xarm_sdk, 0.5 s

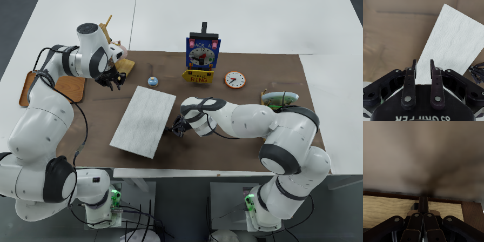R 328 66 32, -1 70 -71, -100 -2 0, 1. L 430 318 276, 0 0 -100, 13 -99 0, 28. Camera -168 -4 1145, 44 1 -90, 2 -100 0
right.set_servo_cartesian([328.4, 66.4, 32.1, -179.8, 44.4, -89.0])
right.set_gripper_position(5)
left.set_servo_cartesian([430.4, 317.9, 276.1, -180.0, -0.2, 7.3])
left.set_gripper_position(275)

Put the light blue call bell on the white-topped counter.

right.set_servo_cartesian([321.0, 3.4, 70.8, -179.9, 44.8, -88.8])
right.set_gripper_position(0)
left.set_servo_cartesian([484.4, 288.2, 227.4, -180.1, 0.1, 0.2])
left.set_gripper_position(660)
